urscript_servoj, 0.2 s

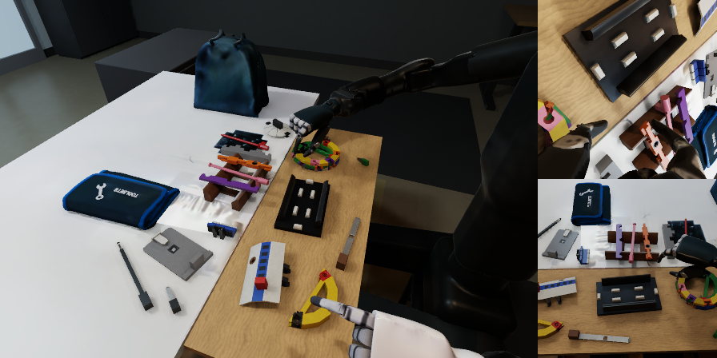R joints -49 -42 57 15 -31 -25 -13, 484 -77 88, 25 55 -79, 34 72 61, 43, tips 9 84 178, 9 148 190, -6 89 119, -24 94 123, -44 99 121. L joints 23 23 27 -34 28 -2 -3, 303 362 148, 79 -36 -49, 61 39 69, 85, tips -15 78 176, -13 182 177, 3 103 116, 23 104 115, 41 111 118. Camera 312 608 570, 28 -72 -63, -93 -36 0
servoj([-0.8467, -0.7319, 0.9970, 0.2699, -0.5452, -0.4447, -0.2190]) # right
rq_move(120) # right
set_thumb([0.009, 0.084, 0.178]) # right
set_index([0.009, 0.148, 0.190]) # right
set_middle([-0.006, 0.089, 0.119]) # right
set_ring([-0.024, 0.094, 0.123]) # right
set_little([-0.044, 0.099, 0.121]) # right
servoj([0.4049, 0.4086, 0.4664, -0.5964, 0.4970, -0.0408, -0.0590]) # left
rq_move(10) # left
set_thumb([-0.015, 0.078, 0.176]) # left
set_index([-0.013, 0.182, 0.177]) # left
set_middle([0.003, 0.103, 0.116]) # left
set_ring([0.023, 0.104, 0.115]) # left
set_little([0.041, 0.111, 0.118]) # left

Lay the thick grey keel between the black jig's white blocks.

servoj([-0.9550, -0.7293, 1.1232, 0.3253, -0.6475, -0.4197, -0.2861]) # right
rq_move(127) # right
rq_move(18) # left
